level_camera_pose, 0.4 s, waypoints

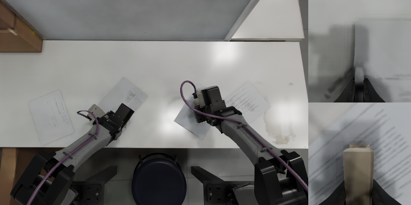R 203 847 136, -8 96 26, 95 0 30, 22. L -214 856 87, -37 88 28, 62 1 78, 8. Camera 871, 0 98 19, 100 0 0
R551712284492596526595500530022 L447714272463588528562501578008

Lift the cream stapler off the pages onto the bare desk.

R552708285492596526595500530000 L447711275464588530566502576000
